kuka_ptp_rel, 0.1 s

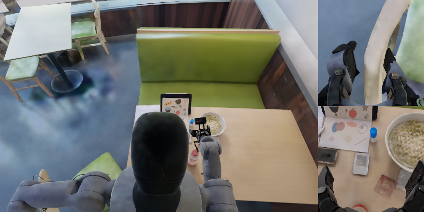R joints -89 -80 94 -126 -77 -4 63, 458 -249 211, 81 11 -58, 14 -99 0, 121. L joints 105 -10 -13 -61 -50 -21 16, -26 743 -20, 25 36 -90, 77 -64 -4, 41. Camera -103 -23 1275, 57 4 -82, 5 -100 -1

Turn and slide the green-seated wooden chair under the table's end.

L: PTP_REL {A1 0.02, A2 0.07, A3 0.00, A4 -0.18, A5 0.12, A6 -0.17, A7 0.04}
L: GRIP(39.4)
